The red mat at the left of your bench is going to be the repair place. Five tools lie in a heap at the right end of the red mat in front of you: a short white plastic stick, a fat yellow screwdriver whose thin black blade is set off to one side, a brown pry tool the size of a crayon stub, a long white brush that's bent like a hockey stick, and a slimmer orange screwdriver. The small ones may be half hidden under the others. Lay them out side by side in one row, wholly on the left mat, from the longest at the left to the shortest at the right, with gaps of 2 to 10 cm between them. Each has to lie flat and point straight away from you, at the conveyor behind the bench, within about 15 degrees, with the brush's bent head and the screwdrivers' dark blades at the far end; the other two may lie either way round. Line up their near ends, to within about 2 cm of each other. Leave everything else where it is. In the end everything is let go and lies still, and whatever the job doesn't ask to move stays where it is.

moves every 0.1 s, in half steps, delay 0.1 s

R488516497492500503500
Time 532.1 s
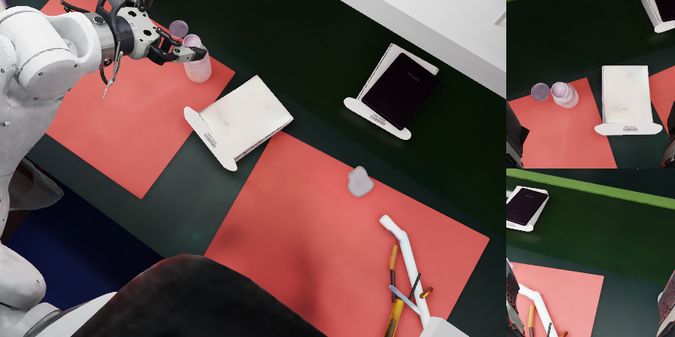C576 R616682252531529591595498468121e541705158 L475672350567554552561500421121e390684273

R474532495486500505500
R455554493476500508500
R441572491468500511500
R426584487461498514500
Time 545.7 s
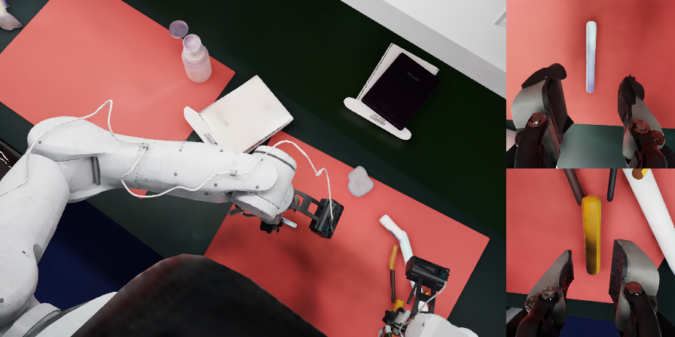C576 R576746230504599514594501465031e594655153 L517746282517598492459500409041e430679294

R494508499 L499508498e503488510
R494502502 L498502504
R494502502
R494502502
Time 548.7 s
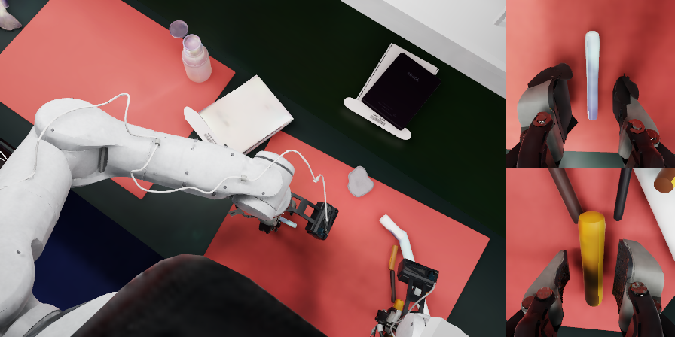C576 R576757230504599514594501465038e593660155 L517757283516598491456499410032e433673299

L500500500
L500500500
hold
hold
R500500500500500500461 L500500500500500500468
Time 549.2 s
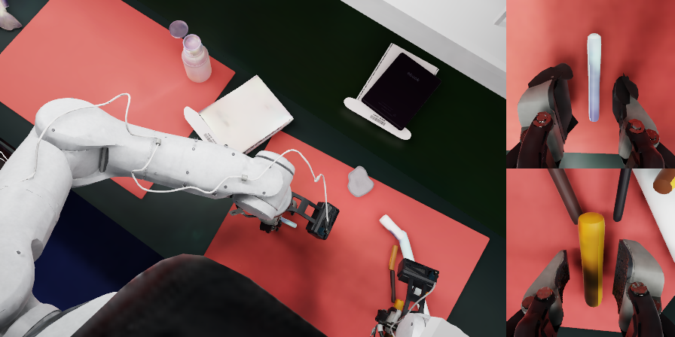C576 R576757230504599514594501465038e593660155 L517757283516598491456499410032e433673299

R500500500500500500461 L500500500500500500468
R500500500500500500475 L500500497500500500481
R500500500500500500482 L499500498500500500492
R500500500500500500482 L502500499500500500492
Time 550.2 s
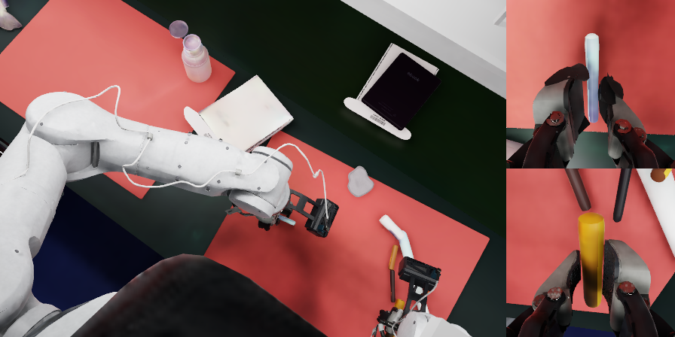C576 R574747232503599513594502465018e594659158 L513746284516598492462499408009e426669301

R462442593502502506490 L404446541502454499492
R447462611502500506490 L383472544500448500492e377454501
R448476615502502506490e489540610 L380484543499448498492e378448490
R447488614500502507490e479538613 L377494546500448500492
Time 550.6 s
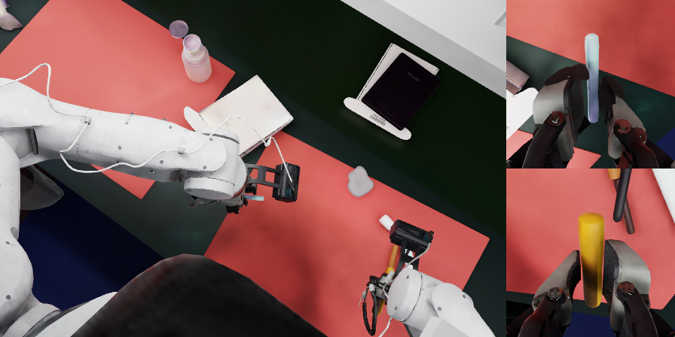C576 R564740251499599513593505464018e594662174 L491739293519598499498499400009e405661301

R445494615500502507490 L377498546500446500492
R447496614499502506490 L377500546500446500492
R446494612499502506490 L377500546500448503492
R445498610499504506490 L376500547500448503492
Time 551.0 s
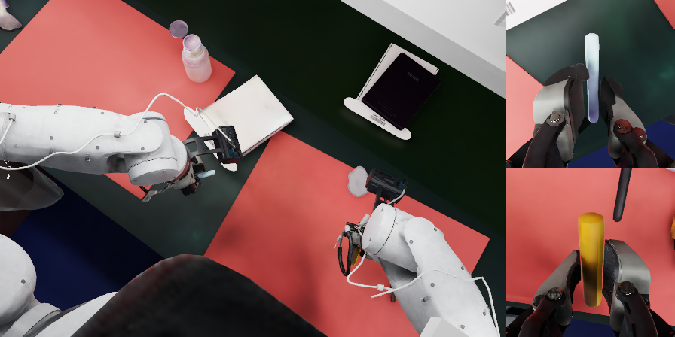C576 R555740272495599512592509463018e588667194 L470739302519598505533499406009e385651296

R445502610499504506490 L376502547501446502492
R448512608498506504490 L376512547501446502492
R450520604497508502490 L377520546501448502492
R459538582496512498490 L391540541501454504492
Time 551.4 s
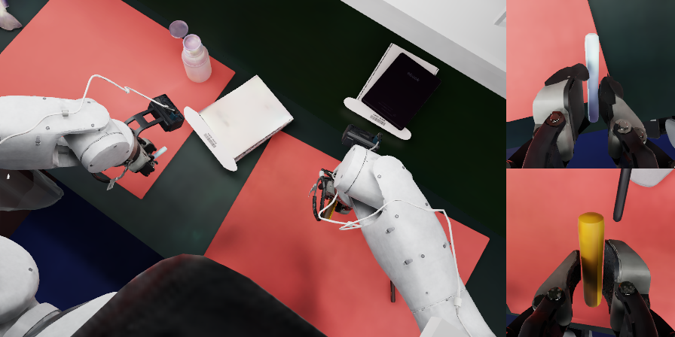C576 R542743296492599510591511459018e572669217 L443740313515598512570498429009e373636287

R467552564495516494490 L407556532500462503492
R484560532493516490490 L445564516498478501492
R493558510493514490490 L469564508500492503492
R500544500494510492490 L493550498
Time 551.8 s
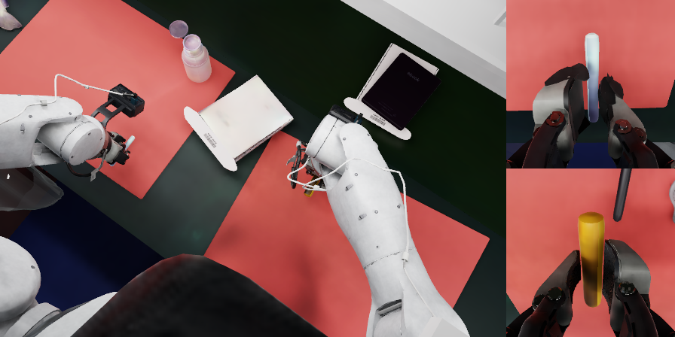C576 R538752305498600508587505451018e558670228 L431751317512598515581499442009e371634286

R499530498495506496490 L496536498
R500514500 L499518498
R500506500 L499506498
L498502501
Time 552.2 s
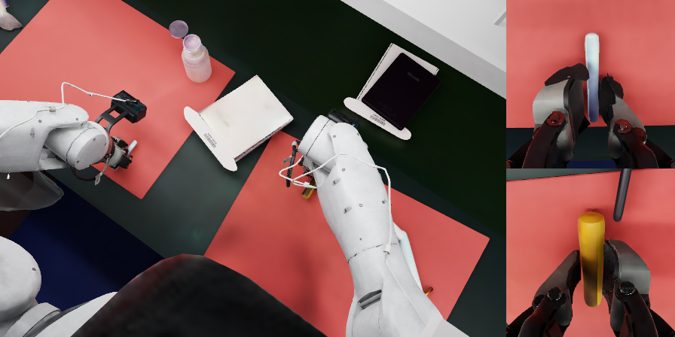C576 R538758305501600505585502447018e552671230 L430757317512598515582499442009e372638287

hold
hold
hold
hold
R500498500500500500517 L500500500500500500524
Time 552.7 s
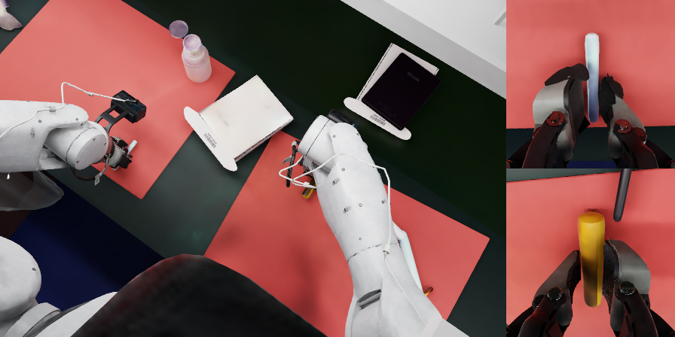C576 R538758305501600505585502447018e552671230 L430757317512598515582499442009e372638287

R500498500500500500517 L500500500500500500524
R500498500500500500514 L500500500500500500518
hold
hold
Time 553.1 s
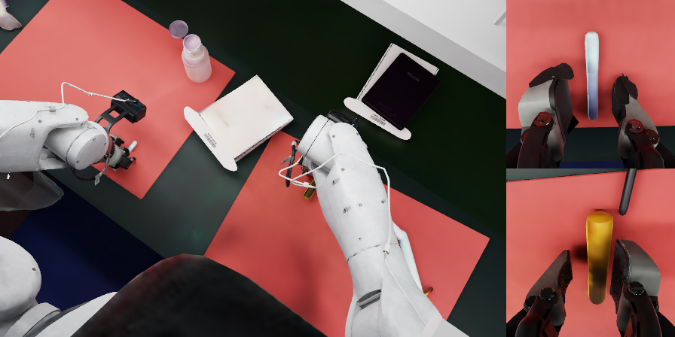C576 R538758305501600505585502447034e552671230 L430757317512598515582499442031e372638287

hold
hold
R502486499502498503500 L500478500
R503470500504494505500 L500456500
R509450496506492508500 L526432501
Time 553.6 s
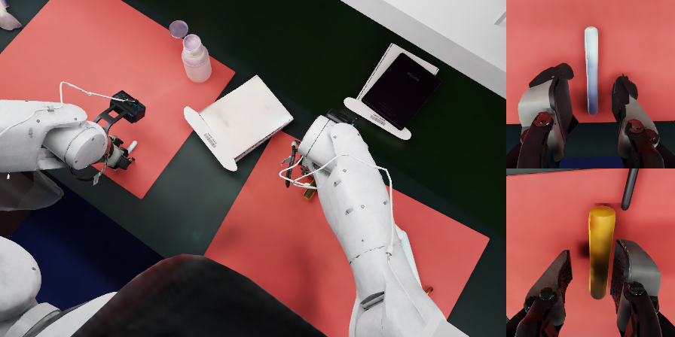C576 R538755305499600506586504449034e556671228 L430753316511598514581499442031e372637287

R510436490510490510500 L552416499499502498500
R535438467513496508500 L598430495499508496500
R553446444515502507500 L625450495499508496500
R567468426514510502500 L645470485495510494500
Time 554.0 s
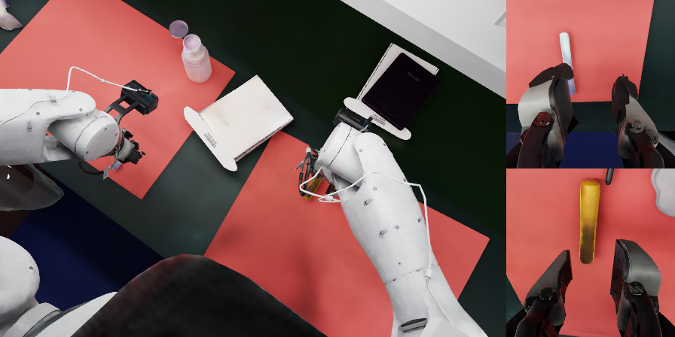C576 R544742298493599515587513452034e571671217 L445741315511599512580498440031e375639289

R568482417513516498500 L648482488495512494500
R568496413512518496500 L646492489495510494500
R568502413511520494500 L644494490498510494500
R566506411508522494500 L641496488496510495500e605576532
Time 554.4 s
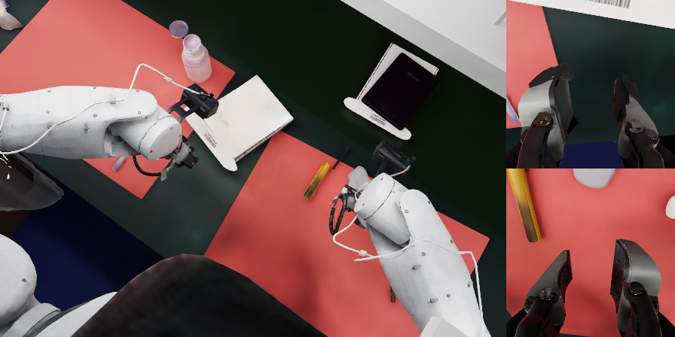C576 R557740284498597524582515444034e582674197 L471739312515599508575494435031e389653297

R560512409509524498500 L641496486495510496500e613568526
R562512409508524497500 L642496487495508496500
R567510409508522494500 L642494490495508496500
R562510412508522494500 L639498490495508496500
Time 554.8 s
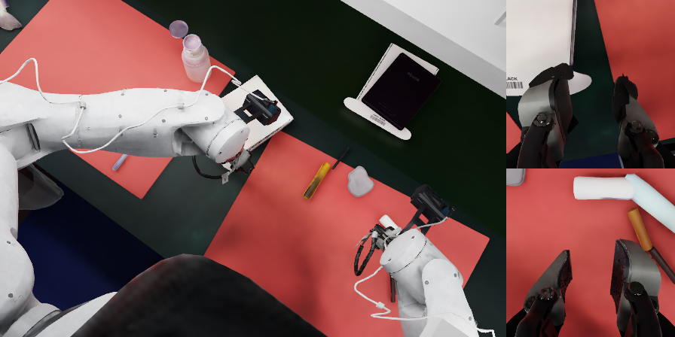C576 R572741265508595531571516432034e579685171 L503739309518598503570490429031e416665302

R565510413506522491500 L638500488496508498500
R556510424505518494500 L626506489
R550508433504516495500 L617510491496500498500
R541506445502514493500 L590522494496494498500
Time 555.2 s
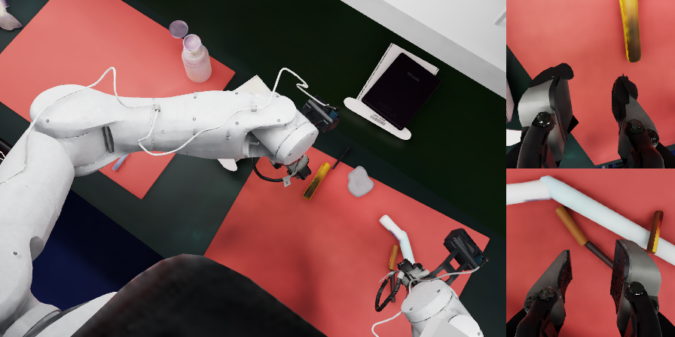C576 R583742252517593534563516424034e576686154 L527740306519598500567487427031e437668302

R533506453501512494500e468508454 L566530496497488500500
R523506463500508497500e463516467 L533532498497486500500
R512506476503506500500 L510528497499486498500
R503504488 L497518500498492501500
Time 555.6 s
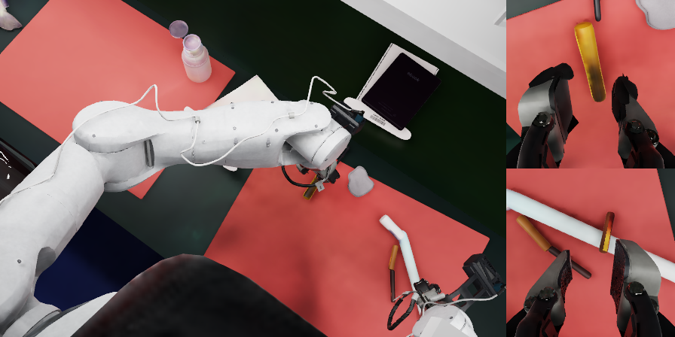C576 R590742243523591534558515420034e571686146 L538746306520598500572486432031e450671297

R499502496 L500504497
hold
hold
hold
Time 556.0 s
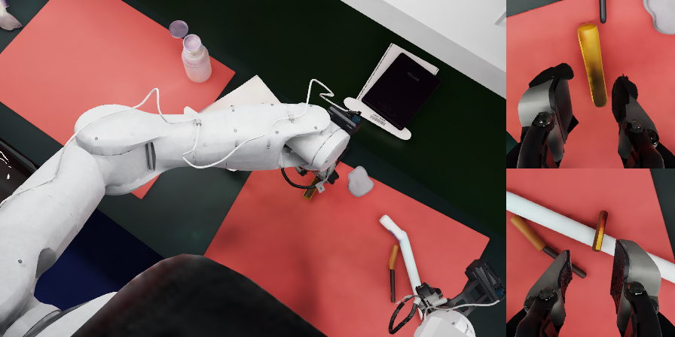C576 R590742242523591534557516419034e569689146 L538747306519598500573486434031e451672296

hold
R498508501492508496494 L502504496504492505508
R498514501484518492494 L501512492507484512508
R491518504488516494500 L502516489508486514505
R489518506492514499500 L501518492507488512500
R497518502493510498500 L499518496504490509500
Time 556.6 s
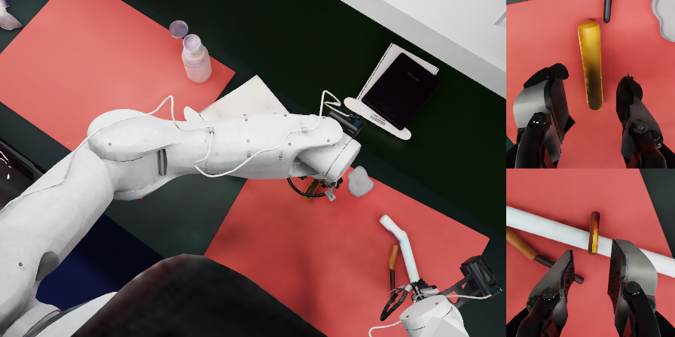C576 R590745242531592523549505413029e563695152 L538750304511599506580494441038e455672294

R496518505496508498500e472522523 L499518498502494506500
R493522500496506501500e467520517 L498520501502496503500
R494522499 L500522500502496503500
R499520498 L498522497
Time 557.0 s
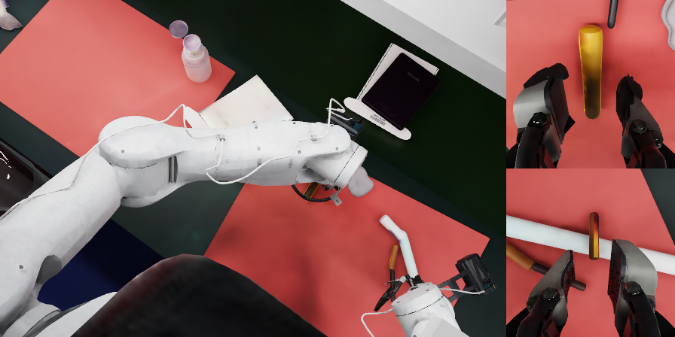C576 R590749242533593518545502411029e556700156 L539754303507599508583498445038e459672291

R502518499e457520512 L497518500
R499516498e446524515 L497516502
R493516498 L498514501
R499508498 L500508500
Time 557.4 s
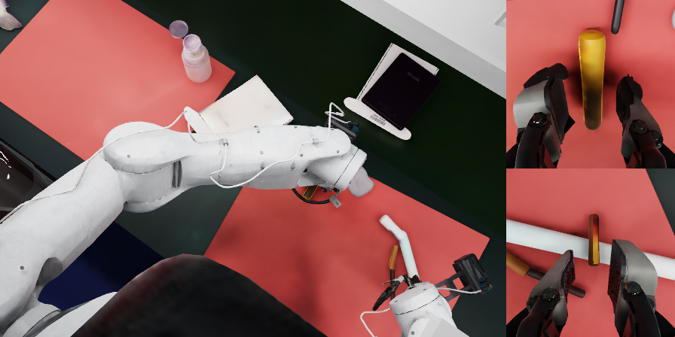C576 R590752242533593518545502411029e550703158 L538756303507599508583499445038e460673290

Re488504504
Re488504504
R496504498
R498502497
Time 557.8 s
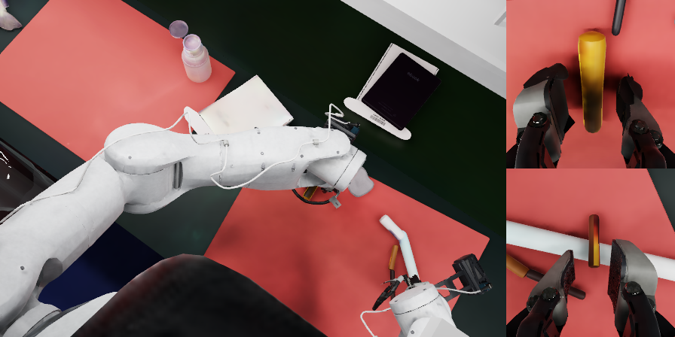C576 R590752242533593518545502411029e548703158 L538757303506599508583499445038e460673289

hold
hold
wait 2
R500500500499500498471 L500500500500500500462
R501500502500500500471 L500500500500500500462
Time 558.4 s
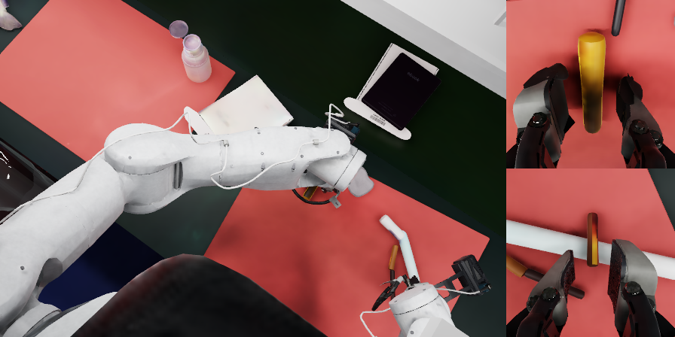C576 R590752242534593517544501410015e548703158 L539757304507599508583499445025e460673289

R498500501500500500485 L499500498500500500475
R500500500500500500492 L499500498500500500482
R498500501500500500492 L499500498500500500482
R498500501500500500492 L500500500500500500482
R500480503504494502492 L500480500498506497490
R500458503511488504492 L500460500495510494490
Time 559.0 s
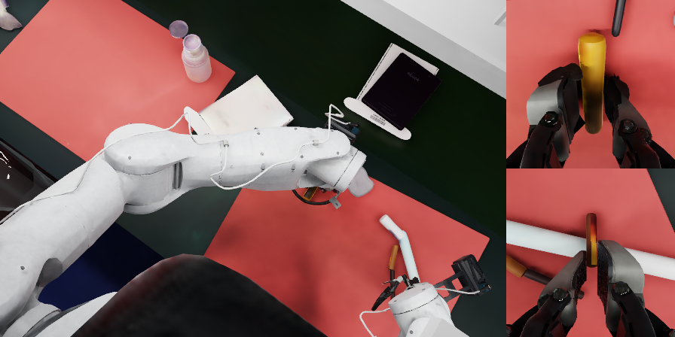C576 R589752242532593518545502411008e548703158 L538757303507599508583498444018e459673290

R494444505512476503492e496496478 L483434507494514489490
R483442510513466501492e502492476 L468418511492516486490
R463454520512456499492 L428430523494512489490
R456464525508448494492 L397446529495506494490
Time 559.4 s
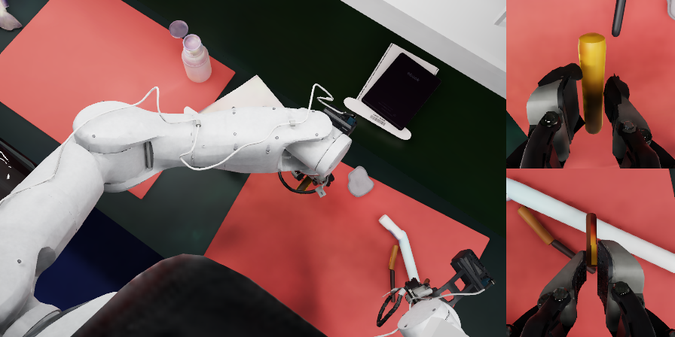C576 R585741245524591533563511423008e549702154 L533744305514599502577490437018e447670298

R447476529506446495492 L377472531
R444484532506446495492e549474479 L377484531500498500490
R442490533507446492492e556470481 L373494529502496503490
R445492530507444490492 L373498529502496503490
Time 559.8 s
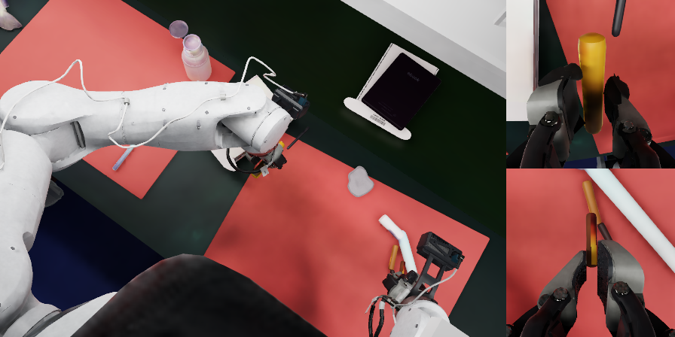C576 R574737252511589545588513455008e554699150 L508738311515599501576489436018e422666303

R438496533507444492492 L373500529502496503490
R439498535507446492492 L374500531502494503490
R439498535508446494492e542482516 L374498531502494503490
R439498535509448496492e543482521 L369500532502494503490
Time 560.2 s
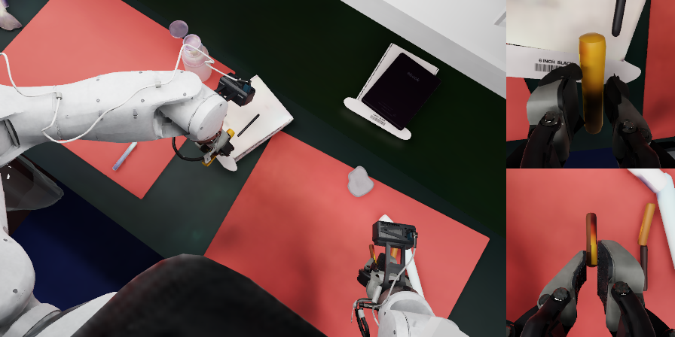C576 R558736260492585552600509500008e561696152 L478738319513599503579492439018e397659300

R442500533509446496492 L369500532502496503490
R439500535509446498492 L369500532502494503490
R440502537509448498492 L371500533502494503490
R435500540512446499492 L368500533504494505490
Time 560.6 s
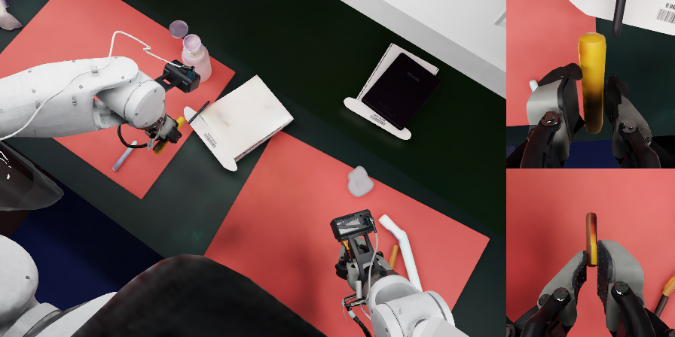C576 R547736266475582551593506536008e566694157 L456738325512599505581493441018e382648294

R434504539511446502492 L368500533502494506490
R437506539510446503492 L368502533502494506490
R437512539510446503492 L368512533504492505490
R435518540508448504492 L367522528502494506490
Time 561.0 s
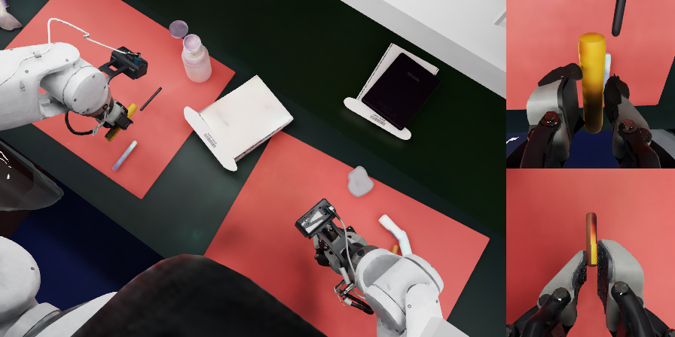C576 R533738274454578542571503571008e568695169 L430739332510599507583496444018e372635287

R442534536506452505492 L385540525499494506490
R448546534506456505492e501490576 L405556523501494504490
R467560522502474503492e504488552 L443564510
R488566511500488500492 L471566501
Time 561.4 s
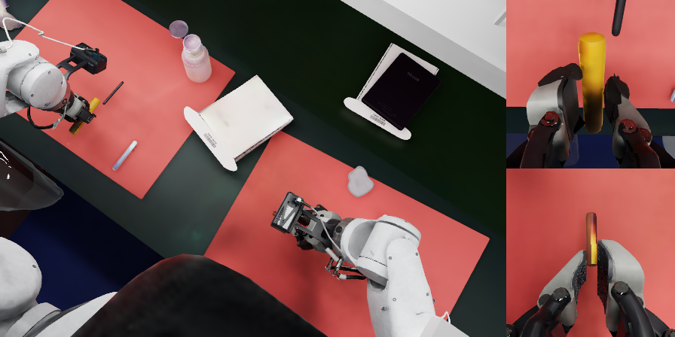C576 R521747281439574528542501591008e567695183 L408749337507599509585499447018e371633285

R496554501 L493552498
R496536498 L496538498
R496518498e516488505 L499518498
R496506498e519486506 L499506498
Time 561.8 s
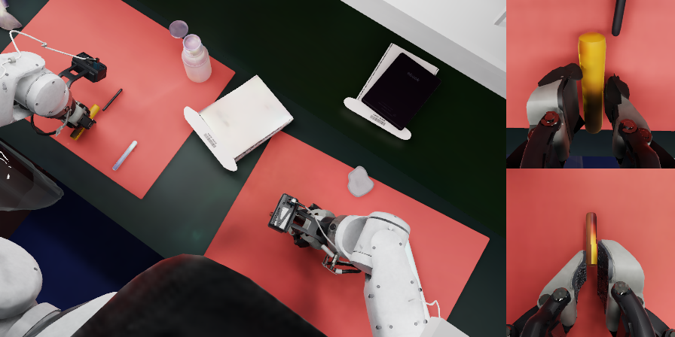C576 R520754282438574527540501591008e565695186 L407756337507599509585499447018e372638287

R508504497
R506502498
R504502499
R504502499
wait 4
R502500499500500500524 L500500500500500500518
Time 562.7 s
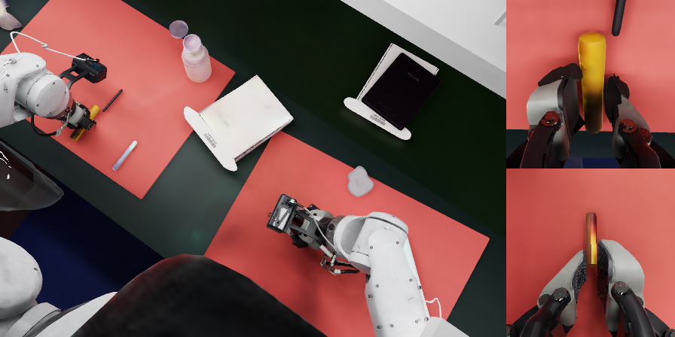C576 R520755282438574526540501592008e568694187 L407757337507599508585499447018e372638287

R502500499500500500524 L500500500500500500518
R500500500500500500518 L500500500500500500515
hold
hold
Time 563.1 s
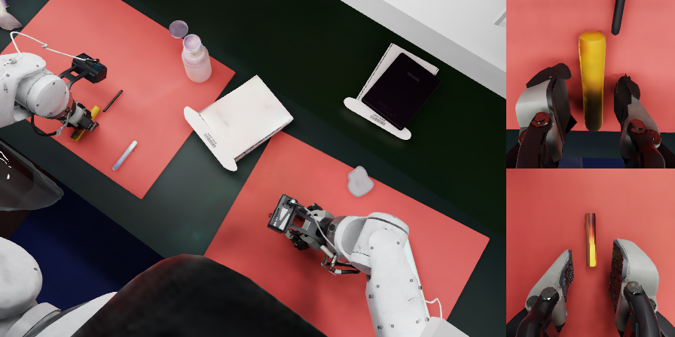C576 R520755281438574526540501592031e568694187 L407757337507599508585499447035e372638287

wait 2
R498486501 L500480500
R498472501 L500458500
R509456498500502497500 L522430493500506500500
R519446496500504497500e550462493 L545416484502516499500
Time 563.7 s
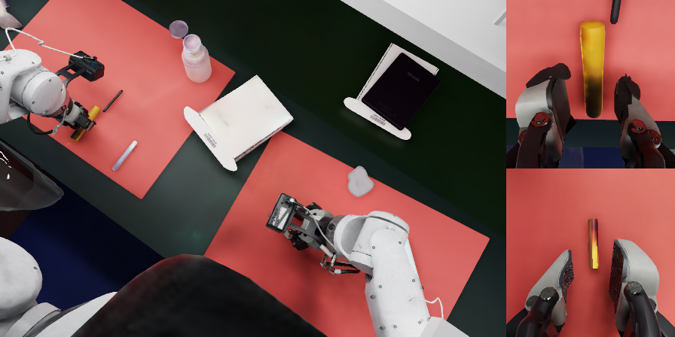C576 R520750281438574526541502591031e571692186 L408750335506600507584499445035e371634285

R543444484498514491500e562454477 L587430466503530498500
R566454469494522482500 L612450450503540498500
R578468457490526483500 L631472438501546494500
R584476455491530484500 L631486438501546494500
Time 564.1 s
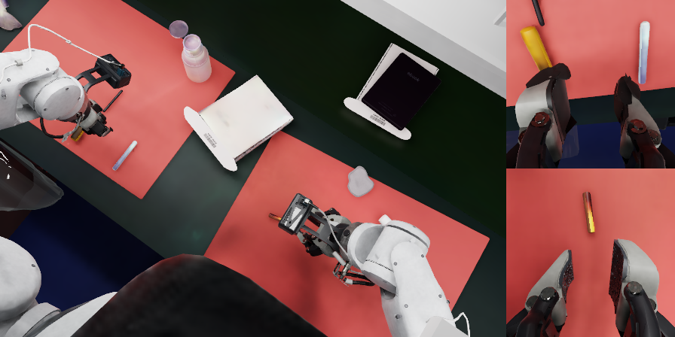C576 R531741276449580531554502584031e579685179 L427739327508599508566500425035e371632286

R592486452490532483500 L633494437501544494500
R589492449485532483500 L633494437501544494500
R589496452484532485500 L633494437501546494500
R589498452485532486500 L633496437501546494500
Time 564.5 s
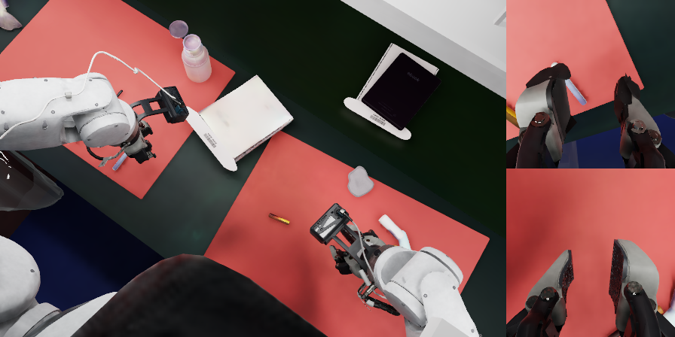C576 R550739266468589533573502568031e585679169 L453739314512599505538500408035e378645291

R590500451485534486500 L631496435499546496500e568596525
R590500451483534487500 L630496437499546496500e579594523
R589500452482532489500 L630496437498544494500
R589502452482532489500 L627498439499544496500
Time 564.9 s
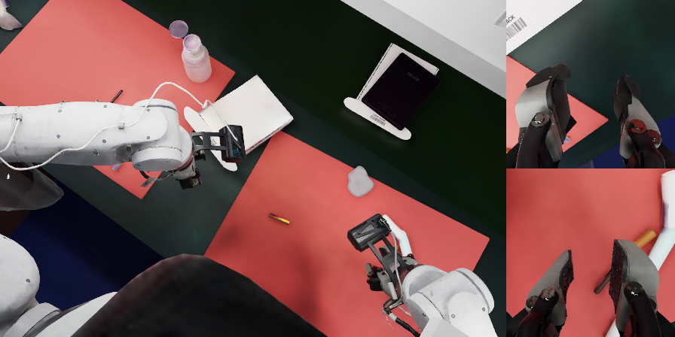C576 R566739257482594528586502550031e587674162 L476739303515599501509499400035e391660295

R585506457481530491500 L627500439499544496500
R579508459482528493500 L625500440500544497500
R569512466486526495500 L614506446500542497500e617516521
R560516470489522496500 L606510449500538497500e610500518
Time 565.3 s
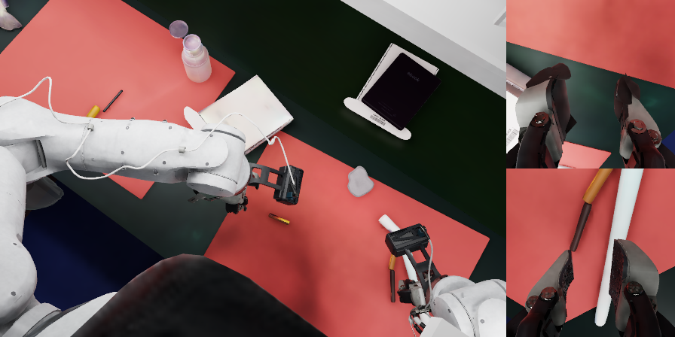C576 R582741248492598518595502531031e589671159 L501739290517598495477499403035e413671299

R542522479492514496500 L579522466502528499500
R527528485493510498500e507490502 L561530472500522500500
R508528491496506501500e506488505 L529534489500510500500
R505520496 L510530497e516492505
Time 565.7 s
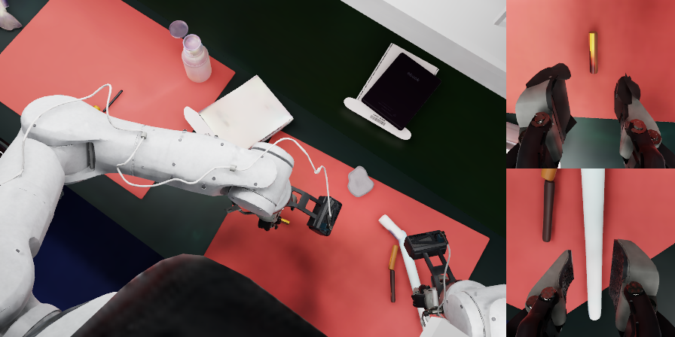C576 R590747244495599513598502521031e590670159 L518745282518598492458500409035e430672300

R503510498 L498520501e507486510
R500502500 L495504504
hold
hold
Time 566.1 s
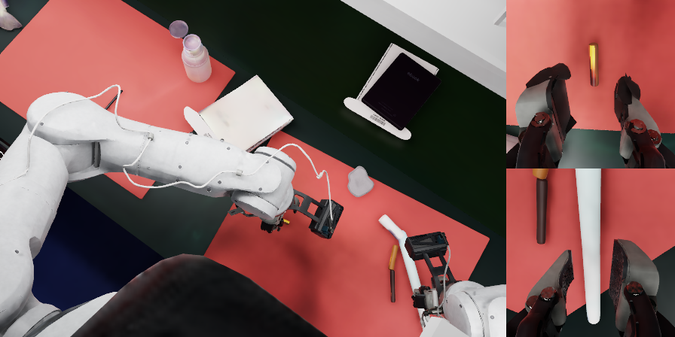C576 R590748244495599513598502520031e590669160 L518747282517598492458500409035e431671301

hold
hold
R498508501500498500511 L498508501
R497516502500498500511 L497516500
R496520501500500500507 L496520501
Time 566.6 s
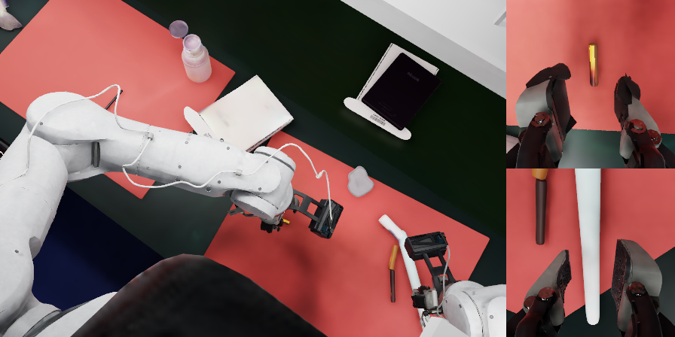C576 R590749244496599513598501521040e590670160 L517748283517598492458500409035e431671301

R494520499 L496520498
R497522500 L499520498e508494504
R497522500 L499520498e509492506
R497520500e504496505 L500518503
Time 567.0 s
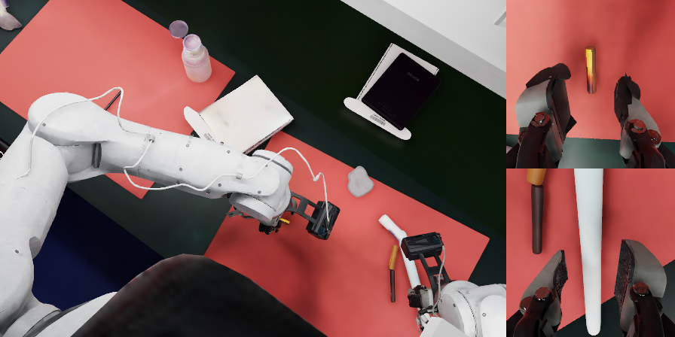C576 R590752244496599513598501521042e589671160 L517752282517598491458500409035e431672301

R497520500e504496505 L500518500
R503518498 L502518499
R503518498 L500520500
R498516501 L500516500
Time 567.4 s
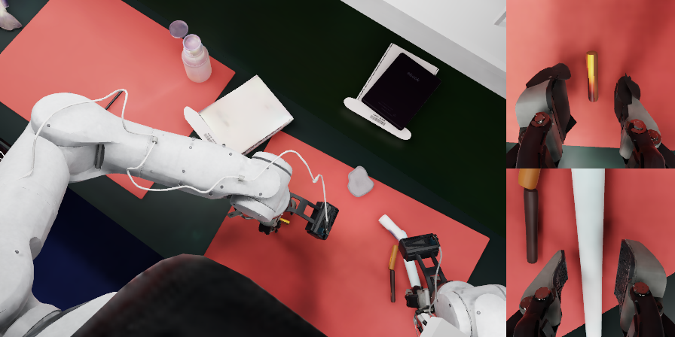C576 R590756244496599513598501521042e589671161 L517755283517598492458500409035e432672300

R497514500 L499512498
R497508500 L500508497
R497504500 L502504499
hold
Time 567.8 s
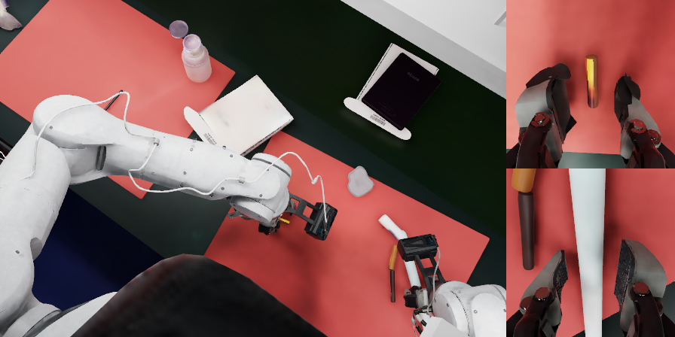C576 R590758244496599513598501521042e589671162 L517757282517598492458500409035e432672300

hold
R498502501501500502460 L500502500500498500465
R498502501501500502460 L500502500500498500465
R500500497500500500471 L500502497498500501478
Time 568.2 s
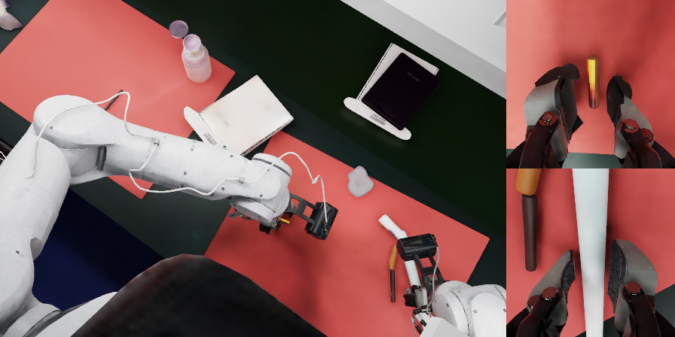C576 R589758244495599514598502521025e589672162 L517757283517598492459500409015e432672300

R500500497500500500479 L502500499500500500492
R500500497500500500479 L502500499500500500492
R503500498499500498479 L500500500500500500492
R503482498 L499480498
R500464497 L500462500
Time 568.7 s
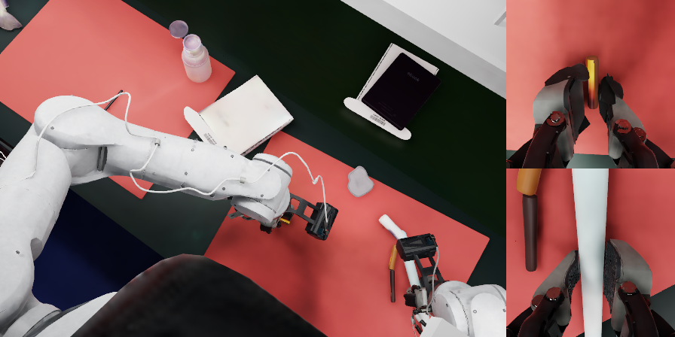C576 R589757243495599513598502521021e589671162 L516757282516598491458499409009e432672300

R496438511501502502490 L489436508502492499492
R489422523501504502490 L473420515502484499492
R465428553503510500490 L439428525500468497492
R441440576502514503490 L412442532500454497492
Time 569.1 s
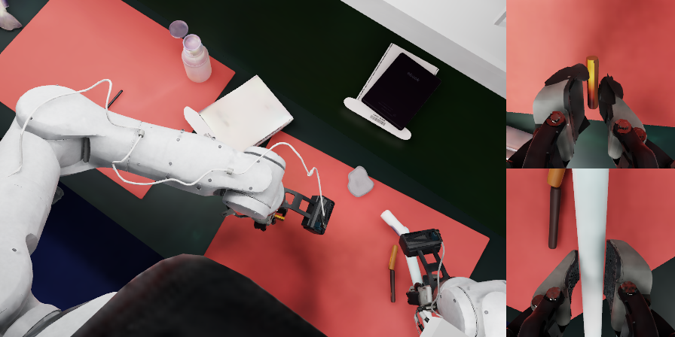C576 R587746246495599512598503518021e590669163 L512745284517598493467499405009e425668302

R417458593502514506490 L392468535500450500492
R418474598502516506490e490514597 L394482531500448500492e392458492
R414488598502516506490e485508601 L391492531498448501492e397454484
R420492597501516504490 L389496532500450500492
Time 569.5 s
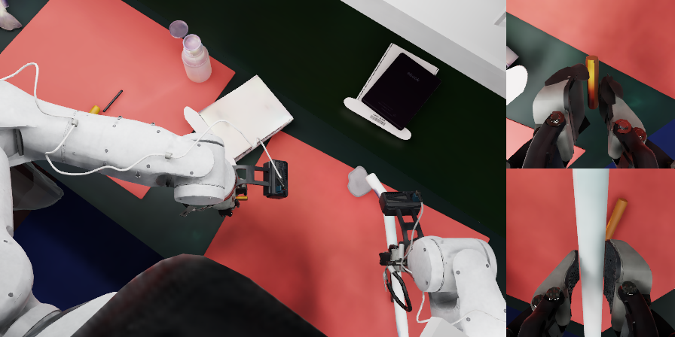C576 R569739266493599514600507503021e587674182 L488739292519598501510499400009e401660301

R416496595502514506490 L389498532500448500492
R416498592502516506490 L389498532500448503492
R415502590500518503490e456494599 L391500533501448502492
R414506593500520500490e450486601 L391502533500448500492
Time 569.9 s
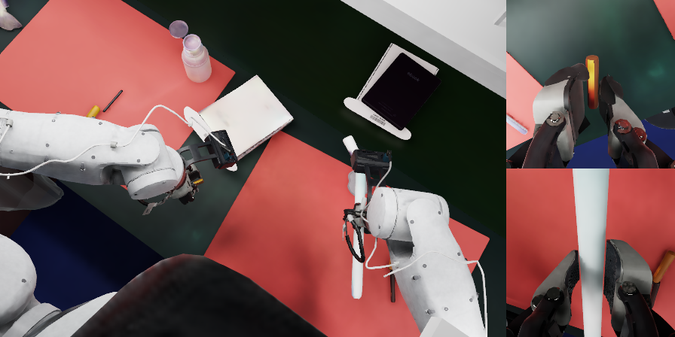C576 R554739282491598515599511491021e580676199 L468739298518598507543499410009e385650295

R424520589500522490490 L389512532498448501492
R426536582497526482490 L389520535501448502492
R444548556493524478490 L403538530502456503492
R465550533491520474490 L415556526501464504492
